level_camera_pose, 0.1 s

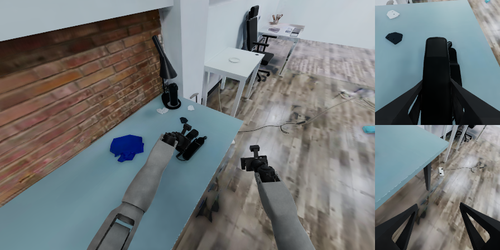R 363 745 435, 9 63 77, 99 -15 1, 89. L -8 723 553, 43 73 54, 77 1 -63, 48. Base. Camera 802, 0 72 69, 100 1 0
R591686359509563577599485501089 L498681388543573554577501437048 B500500500

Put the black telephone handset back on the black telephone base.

L504681388544572554577501437005
